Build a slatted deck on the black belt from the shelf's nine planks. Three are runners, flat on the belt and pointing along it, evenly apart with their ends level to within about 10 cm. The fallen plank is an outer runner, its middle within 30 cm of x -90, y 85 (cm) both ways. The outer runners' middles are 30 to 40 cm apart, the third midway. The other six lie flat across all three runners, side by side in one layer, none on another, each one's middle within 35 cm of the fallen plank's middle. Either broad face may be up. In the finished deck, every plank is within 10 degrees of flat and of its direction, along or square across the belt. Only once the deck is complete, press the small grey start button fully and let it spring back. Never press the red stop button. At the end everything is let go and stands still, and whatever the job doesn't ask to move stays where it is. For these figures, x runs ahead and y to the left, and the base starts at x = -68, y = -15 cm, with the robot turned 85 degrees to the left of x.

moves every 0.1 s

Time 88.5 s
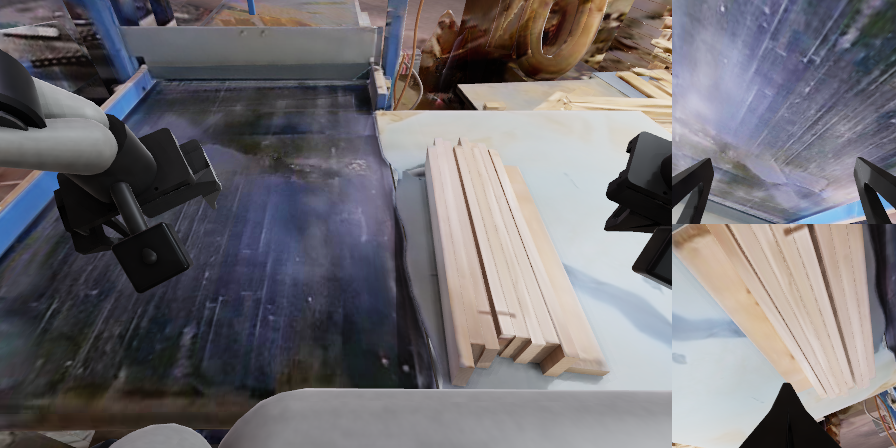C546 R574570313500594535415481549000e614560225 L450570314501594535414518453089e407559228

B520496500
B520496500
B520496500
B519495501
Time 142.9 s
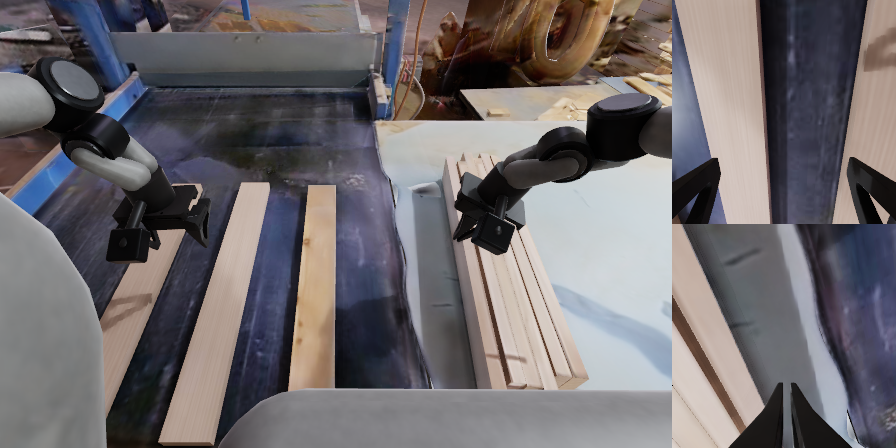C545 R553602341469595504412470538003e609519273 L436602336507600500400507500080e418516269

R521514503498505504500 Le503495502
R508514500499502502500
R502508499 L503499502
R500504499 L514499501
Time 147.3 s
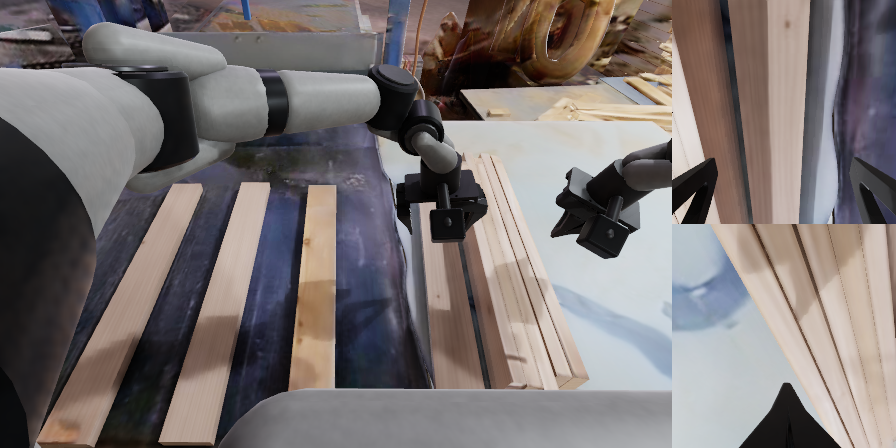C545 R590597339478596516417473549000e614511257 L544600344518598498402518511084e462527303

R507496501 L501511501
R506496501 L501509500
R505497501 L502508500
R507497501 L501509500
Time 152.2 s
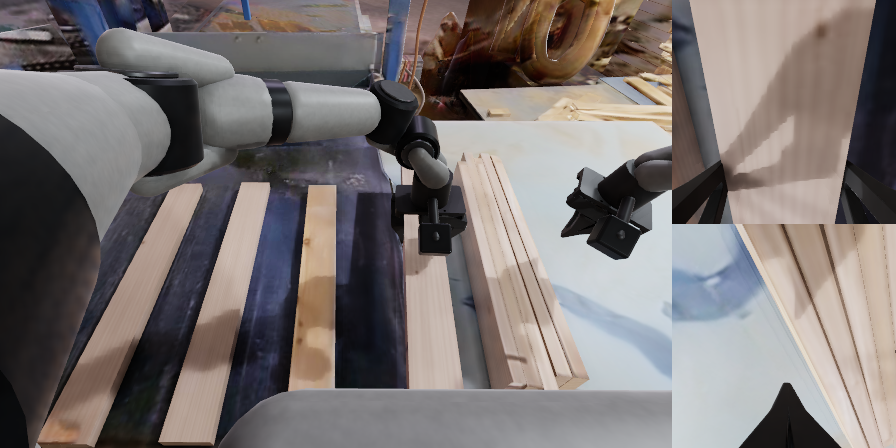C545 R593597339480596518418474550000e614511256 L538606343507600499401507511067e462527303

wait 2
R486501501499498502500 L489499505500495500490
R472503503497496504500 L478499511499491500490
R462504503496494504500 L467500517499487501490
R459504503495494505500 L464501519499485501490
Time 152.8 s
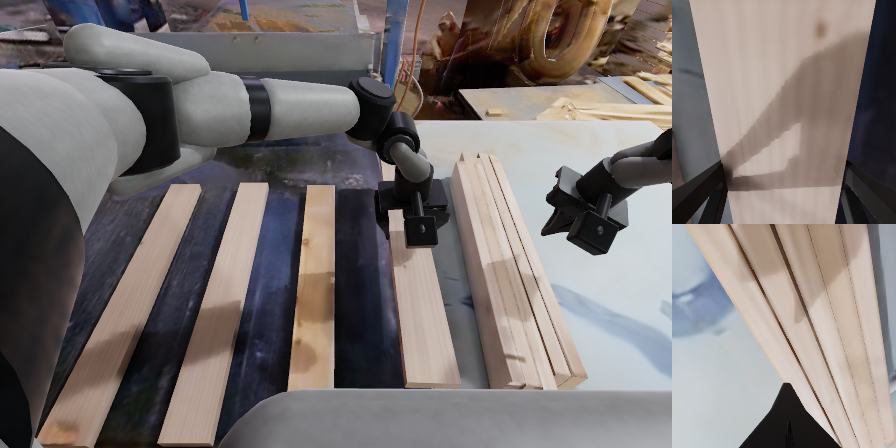C545 R584597340475596514416472547000e613512260 L530606347508600498400508500067e458526302

R462504502495494505500 L465501519500485501490
R465506503496495504500 L465501518500486500490
R466508502496495504500 L466501517499487500490
R468510501496495504500 L466500517499487500490
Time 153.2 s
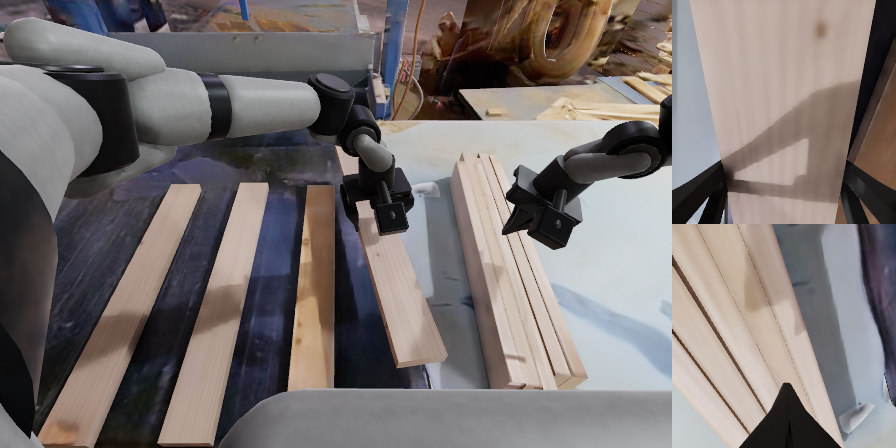C545 R569599341469595507415469542000e611515266 L517606353507600499402507482067e451525299

R478513502497497503500 L467500518499486500490
R487517501 L463502519499484501490
R493520500 L463503518499485501490
R497515500 L464502518499485500490
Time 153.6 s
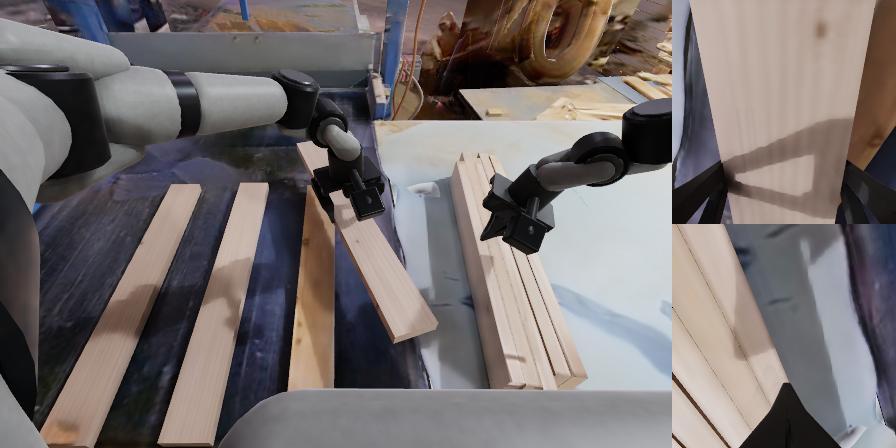C545 R563604342467594505414468540000e610519270 L505606360508600499407507464067e447524297

R499509499 L463502518499485500490
R502506500 L462503518499485501490
R502507499 L462503517499486501490
R502508498 L464502517499485501490
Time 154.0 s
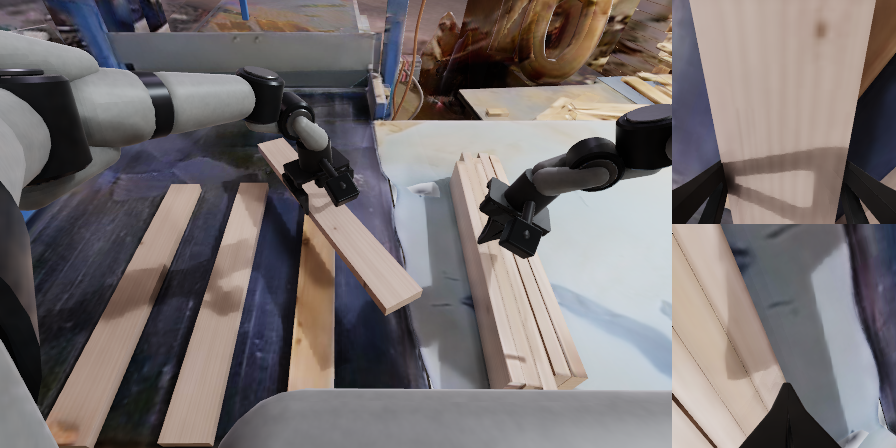C545 R563605342467594505414468540000e610520271 L492606367508600500415506448067e444525296

R501508497 L464502517499485501490
R498507496 L463502517499485500490
R496508495 L463503517498485500490
R496509495 L464504516498486501490
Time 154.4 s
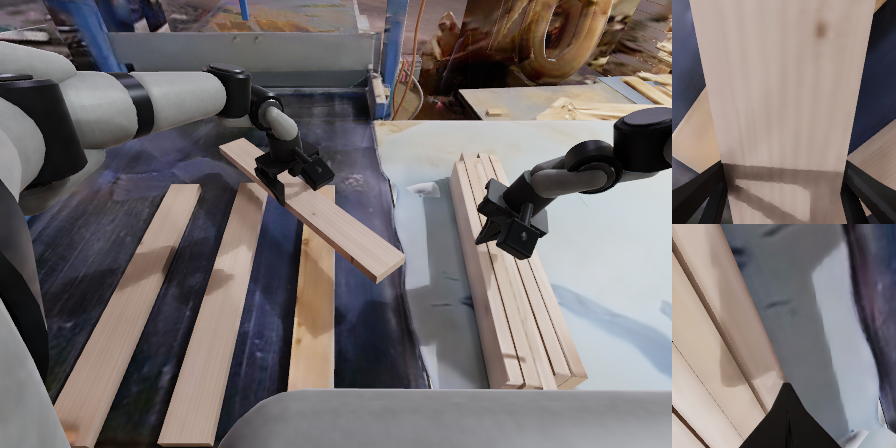C545 R562606342467594506415467541000e610520271 L478606374508600500427506432067e443526296

R487509494 L466505515499484501490
R479510493 L467505515499482501490
R482509493 L478504509499488501490
R486499495497499500500 L480505508500487501490
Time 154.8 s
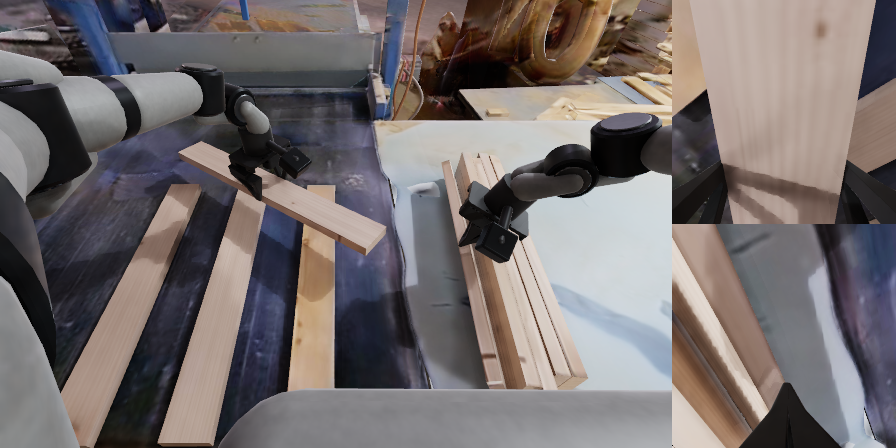C545 R554607342466594506415467540000e609521273 L466607379506600501442504418067e442527296

R486488500 L481507509500484501490
R484477504 L477507510500480502490
R484471505 L479507510501479502490
R501471504 L485508508501480501490
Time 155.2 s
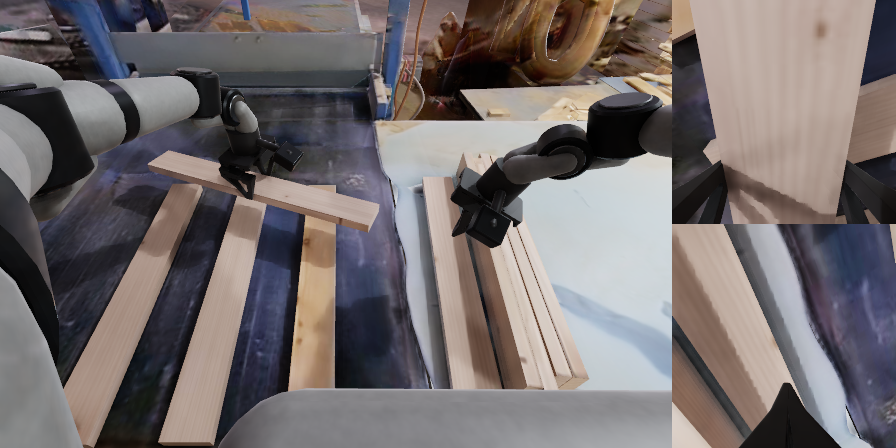C545 R550599343466594504415467541000e608518273 L458608383504600503465504406067e442528296

R517474502 L485510507501481502490
R532486499500501498500 L487510505501483502490
R541495501501503496500 L489508505501485501490
R539500500502504497500 L492507504501488501490
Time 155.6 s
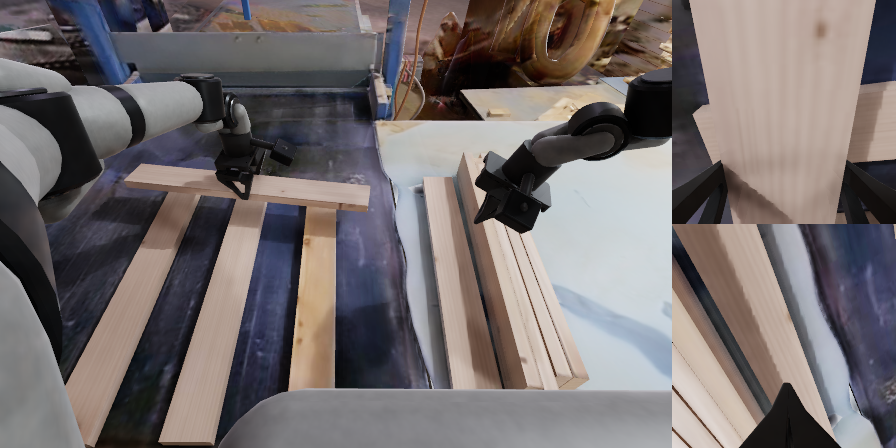C545 R560593343469595506415469542000e610514269 L454611385502600505487505401067e443529297

R537501500502503497500 L492513503501489501490
R538502499502503498500 L493516503501490501490
R537503500502504498500 L494516503501491501490
R538504499502504498500 L496516502501495500490
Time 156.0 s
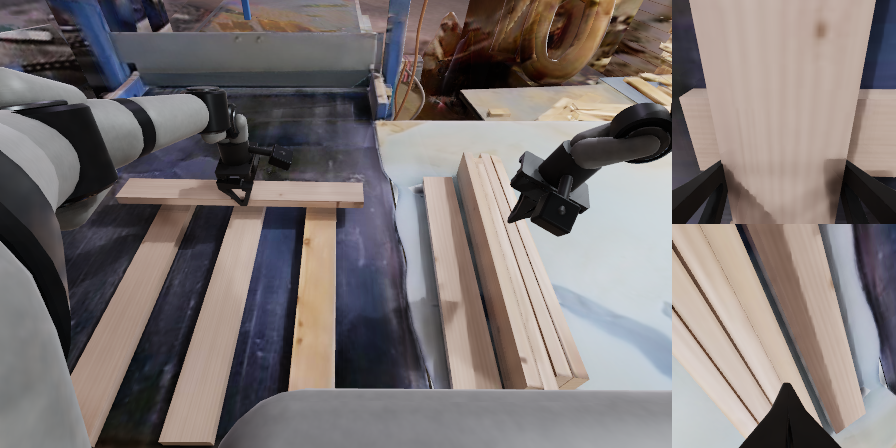C545 R573594343473596511415471544000e612513264 L451616386500600506499506400067e445532298

R538505499502503498500 L499514502
R537504499502503498500 L499514500
R533504498501503498500 L499509500500500501514
R527504498501503498500 L499504501500500501512
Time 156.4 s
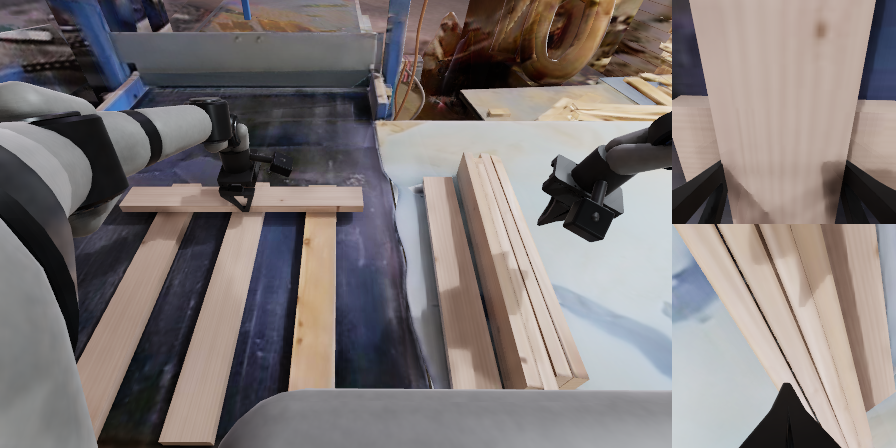C545 R586595343477596515416472547000e613512262 L451620386501600507500507400071e445534299

R524503499501503499500 L499500502500500501511
R521502498 L499502500
R518502498501501499500 L499503499
R511502498 L498503499
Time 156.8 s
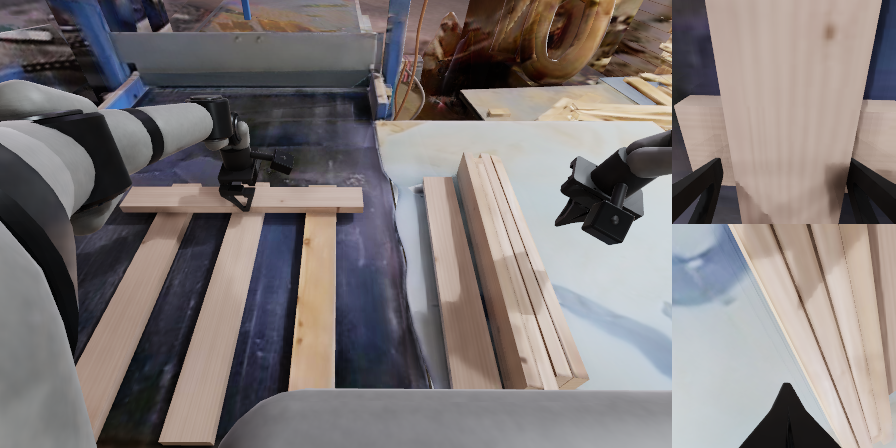C545 R593595343479596517417473548000e613512260 L451619387501600507500507400077e446534299

R508502498 L498503498
R508502499 L499502498
R511502498500501500500
R510502498
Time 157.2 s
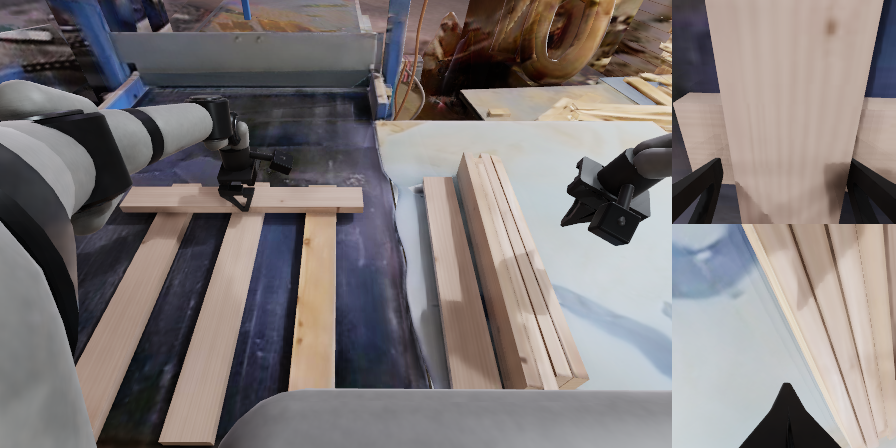C545 R595595344479596518417473548000e613512260 L451619387501600507501507400077e446534299

R509502498500501500500
R510502498
R507502498
R505502498
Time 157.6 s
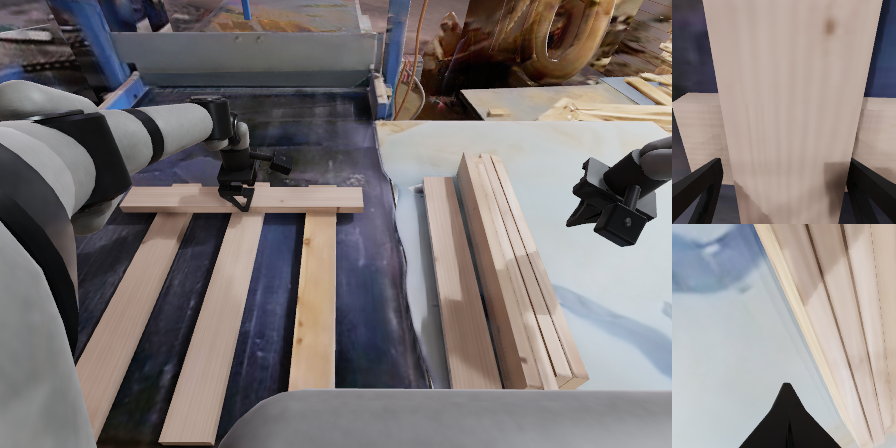C545 R597596344480596518417473549000e614512260 L451619386500600507500507400077e446534299

R502502498
R502501498
R502501498
R502501498
R503501498
R502500499
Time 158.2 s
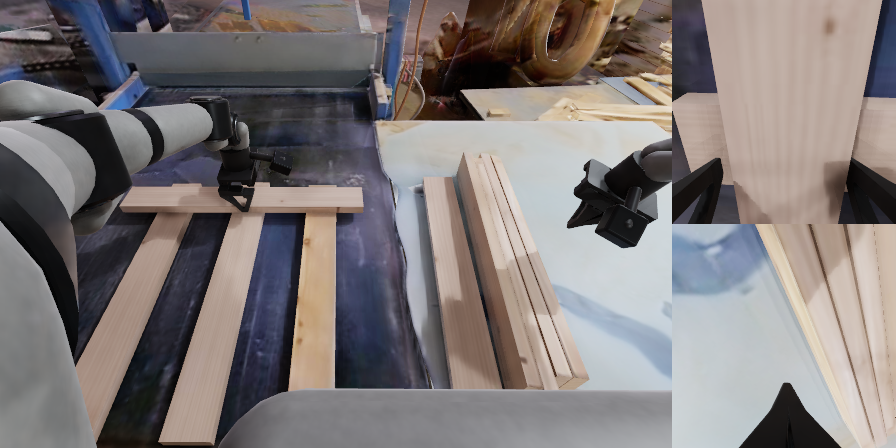C545 R598596343479596518417473549000e614513260 L451619386500600507500507400077e446534299

hold
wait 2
L501483500
L501467500
L514463497501507500500
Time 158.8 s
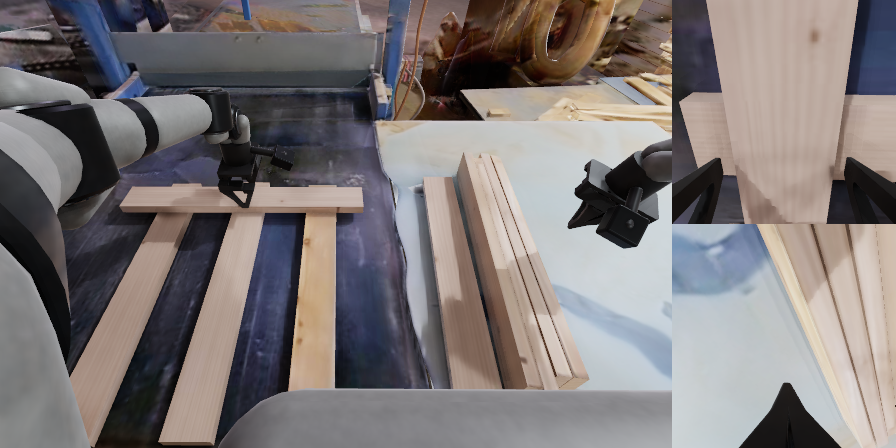C545 R598596343479596518417473549000e614513260 L453613386500600507498507400077e445531298

L522470493501512500500
L523483490500511499500
L524491488499512499500
L526493486499514499500
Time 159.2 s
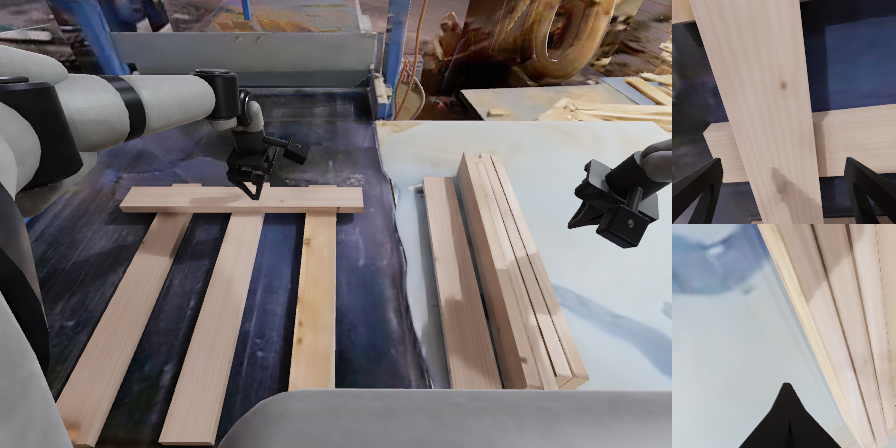C545 R598596343479596518417473549000e614513260 L462607382502600507482507402077e442525295

L525494489500513499500
L527493489500513499500
L527494487500514499500
L525494489500512499500
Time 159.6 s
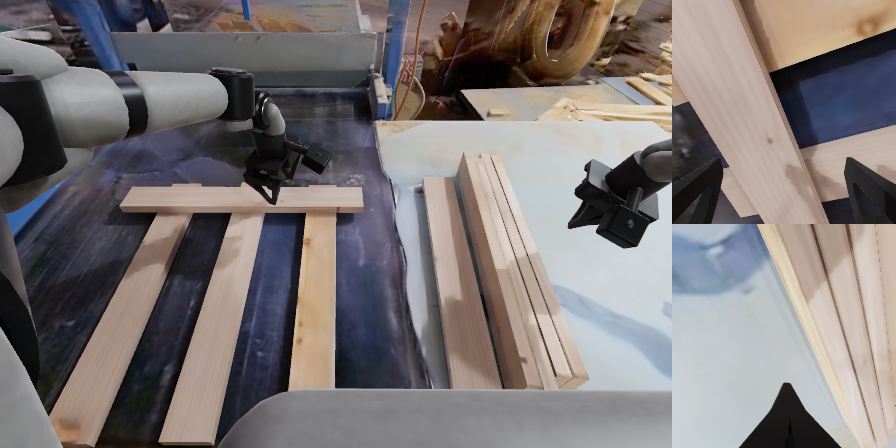C545 R598596343479596518417473549000e614513260 L474606377505600505464506407077e441523294

L526494490500513499500
L528493488500515499500
L527494489501513499500
L527494489501513500505
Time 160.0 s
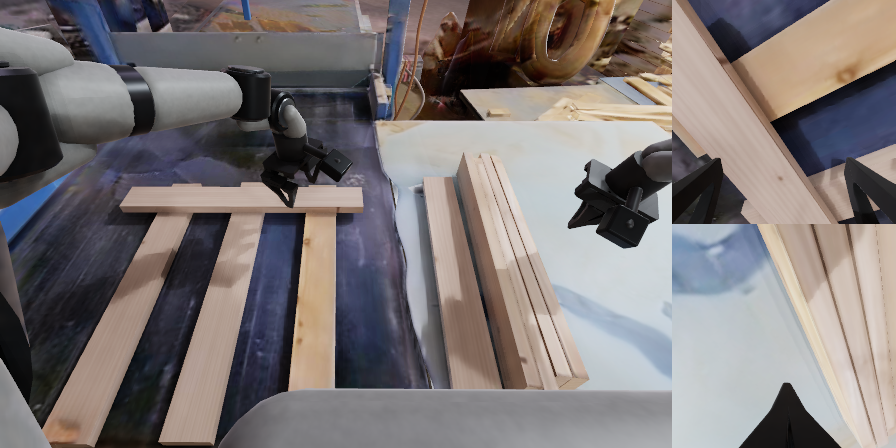C545 R598596343479596518417473549000e614513260 L483604372507600504449507414078e441522294

L530494488501515500505
L528494489500514499500
L531494489501514498500
L532494487501515499500
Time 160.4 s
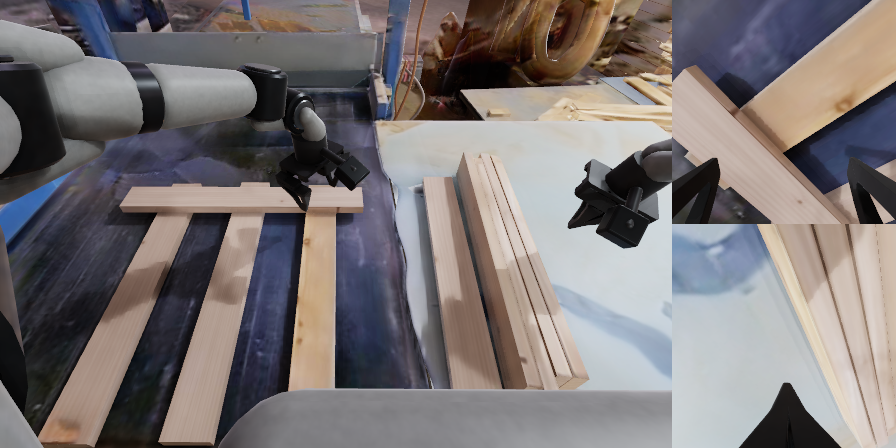C545 R598596343479596518417473549000e614513260 L493603368508600503434508425081e442521294

L529495488501513499500
L531494489501514499500
L532494487501516499500
L530495488500514499500
